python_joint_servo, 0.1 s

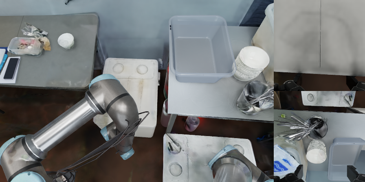R joints 44 -127 111 -95 -71 -41, 371 -463 1218, 48 -2 -87, 2 100 -1, 88. L joints 39 -7 107 -189 -78 132, 424 170 365, 14 14 -98, -5 -99 -15, 87. Camera 6 -1 1728, 46 6 -89, 3 -100 -5
right.servo_j([0.774, -2.222, 1.933, -1.664, -1.232, -0.710])
right.gripper.move(0.088)
left.servo_j([0.676, -0.116, 1.871, -3.305, -1.368, 2.306])
left.gripper.move(0.087)

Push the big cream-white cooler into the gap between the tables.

left.servo_j([0.709, -0.130, 1.819, -3.261, -1.355, 2.330])
left.gripper.move(0.088)
